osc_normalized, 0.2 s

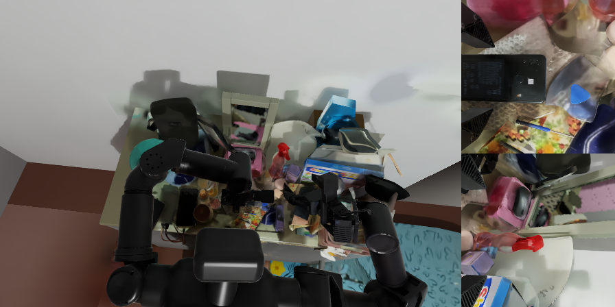R 374 -225 261, 72 35 -60, 42 -91 -3, 103. L 347 -19 46, 23 4 -97, -97 -5 -23, 80. Camera 35 -7 1129, 43 3 -90, 10 -99 2

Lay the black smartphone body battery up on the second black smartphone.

[0.000, -0.001, 0.002, 0.000, 0.000, 0.000, -1.00, 0.006, -0.005, 0.007, -0.005, -0.002, 0.000, -0.54]
